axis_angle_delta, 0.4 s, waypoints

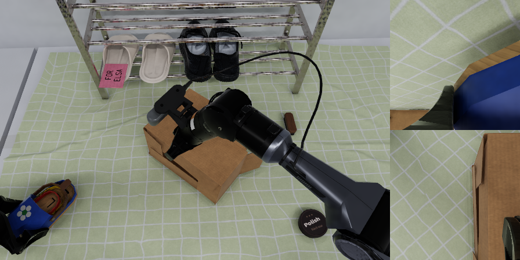R 352 74 208, 31 37 -88, 77 -64 0, 0. L 222 434 67, 43 -44 -79, 71 70 0, 86. Camera 6 50 777, 54 -2 -84, -3 -100 0

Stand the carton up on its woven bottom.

right position: 0.0 0.2 -2.0; rotation: -0.73 0.64 -0.26 3.7
left position: 0.0 -0.1 0.0; rotation: -0.89 -0.03 -0.45 0.2; gripper: 4.6
